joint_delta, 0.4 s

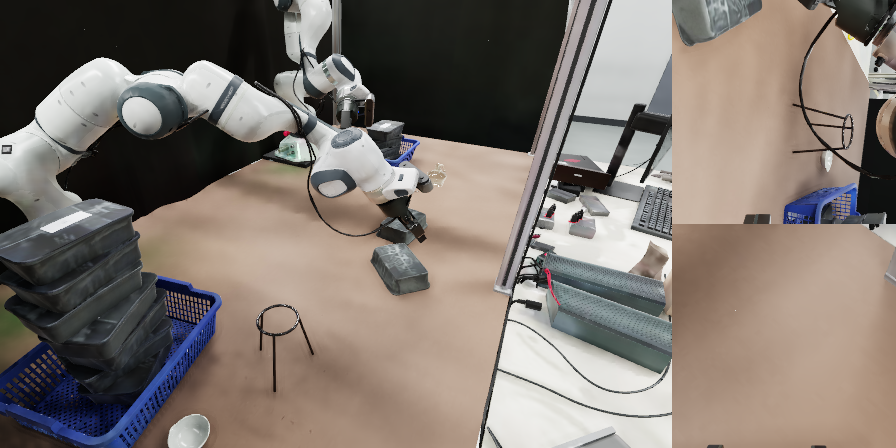R joints 32 55 2 -72 24 162 -36, 743 -44 122, 41 43 -80, 72 -69 -1, 40. L joints -35 -10 -2 -148 -124 148 52, 416 149 270, 37 -82 -43, 17 -39 90, 0. Camera 948 -853 630, -42 75 -51, 87 49 0

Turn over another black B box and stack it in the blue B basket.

R493631524632499536486548
